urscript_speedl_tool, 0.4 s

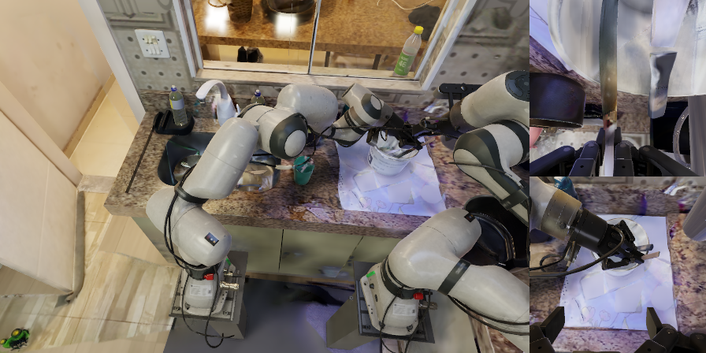R 498 677 617, 4 89 45, 100 0 -9, 89. L 574 860 742, 81 49 -32, 34 5 94, 14. Camera 1241, -1 82 57, 100 1 0

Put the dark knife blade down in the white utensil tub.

speedl(in_tool([0.000, 0.000, 0.000, 0.00, 0.00, 0.00]), a=5) # right
rq_move(0) # right
speedl(in_tool([0.028, 0.001, 0.016, 0.00, 0.00, 0.00]), a=5) # left
rq_move(255) # left
